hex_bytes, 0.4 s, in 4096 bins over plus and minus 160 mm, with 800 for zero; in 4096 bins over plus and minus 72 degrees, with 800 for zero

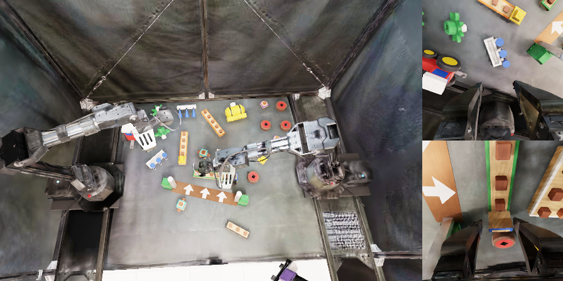R 91 1000 290, 29 96 -2, 13 -1 99, 44. L -243 838 376, 0 100 0, 48 0 -88, 47. Camera 1033, 0 91 42, 100 0 0

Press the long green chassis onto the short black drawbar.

7E77F17CB8027FC806434800800800800800800438
